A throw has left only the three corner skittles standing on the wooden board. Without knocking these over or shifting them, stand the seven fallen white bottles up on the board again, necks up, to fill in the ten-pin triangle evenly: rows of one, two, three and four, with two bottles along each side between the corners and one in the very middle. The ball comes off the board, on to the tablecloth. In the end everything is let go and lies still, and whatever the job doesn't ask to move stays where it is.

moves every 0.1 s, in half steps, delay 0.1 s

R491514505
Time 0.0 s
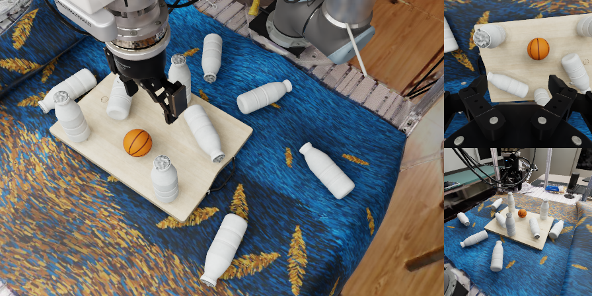C561 R477642348503600500578497437087

R481526508
R463552514
R456566517500500502500
R450584522500500504500
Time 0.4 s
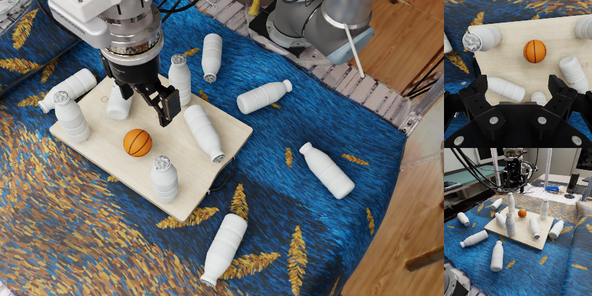C561 R472649350503600500578497438087

R452586521
R464578516500500504500
R475564511
R489546505
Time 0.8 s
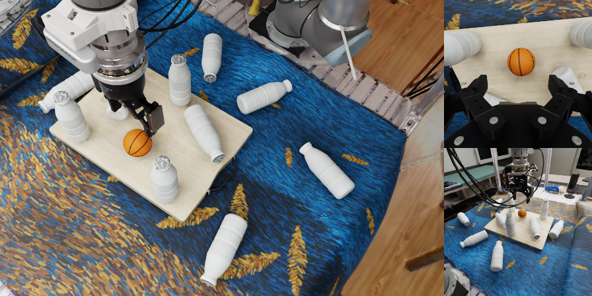C561 R465663353501600500578500438087

R492536505
R498518502
R498508502
hold
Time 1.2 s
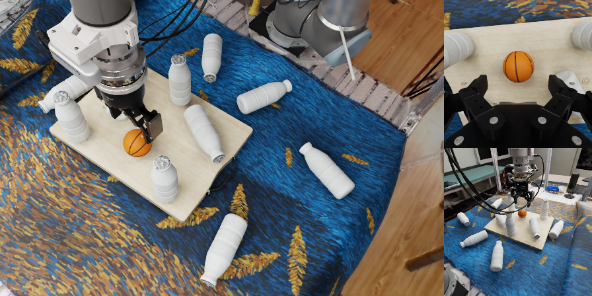C561 R465667353501600500578500438087

hold
R498518500
R498538500
R500560500
R500568500
